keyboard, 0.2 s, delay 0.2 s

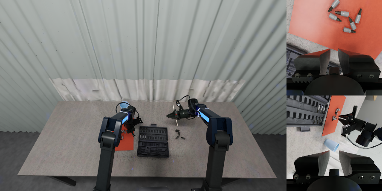R 180 799 518, -87 47 14, -49 -82 -31, 21. L -103 939 481, -2 100 4, -43 -4 90, 16. Camera 1016, 0 74 67, 100 0 0

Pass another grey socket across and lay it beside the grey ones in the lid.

L> a30 f14 s11 k1 e15
